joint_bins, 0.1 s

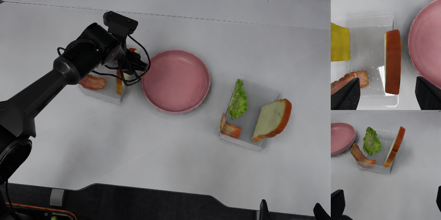R joints -5 -2 -28 7 67 -7, 98 -290 233, 84 4 -54, 4 -100 -1, 100. L joints -26 114 -96 13 58 -18, 434 117 168, 38 1 -92, -24 -96 -12, 61. Camera 7 -50 923, 37 4 -93, 11 -99 0

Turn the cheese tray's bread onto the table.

128 128 128 128 128 128 255 128 128 127 128 128 128 153
